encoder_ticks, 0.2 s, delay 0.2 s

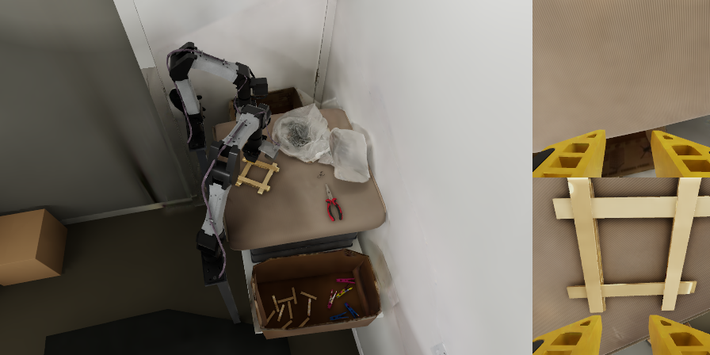R joints 56 126 115 -81 0 91, 234 35 106, -2 -2 -100, -57 -82 3, 31. L joints -6 85 56 -61 1 100, 238 288 71, -2 0 -100, -96 27 2, 32. Camera 107 -809 1262, 11 53 -84, 98 -21 0
2680,3477,3351,1125,2048,3082,31,1984,3021,2681,1350,2054,3190,32

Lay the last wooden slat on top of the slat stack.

2680,3461,3344,1128,2049,3082,32,1984,3021,2681,1350,2054,3190,32
